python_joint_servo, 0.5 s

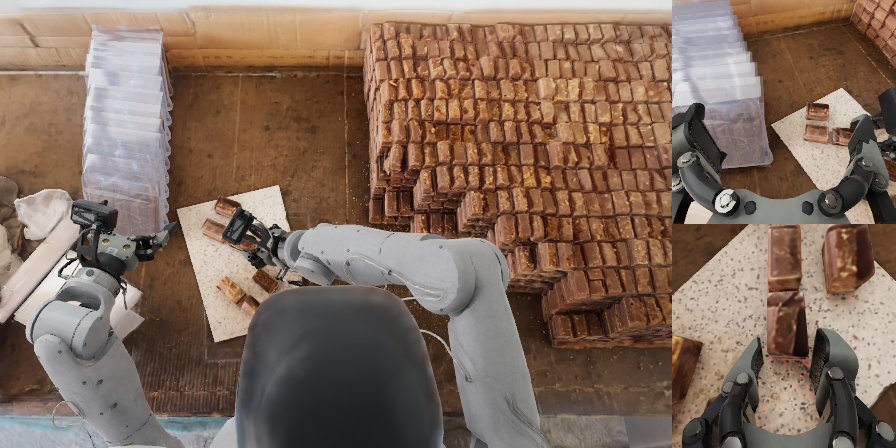R joints 20 -100 -55 -75 35 -1 -6, 471 173 32, 33 69 -65, 90 -43 0, 45. L joints 82 -84 -123 -127 51 -32 -63, 460 341 227, 93 -26 -26, -27 -96 0, 121. Camera 66 -7 1112, 39 -1 -92, -1 -100 1
right.servo_j([0.357, -1.742, -0.962, -1.317, 0.612, -0.012, -0.112])
right.gripper.move(0.045)
left.servo_j([1.434, -1.471, -2.144, -2.214, 0.888, -0.565, -1.096])
left.gripper.move(0.121)

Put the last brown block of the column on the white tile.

right.servo_j([0.484, -1.667, -0.935, -1.490, 0.646, 0.037, -0.119])
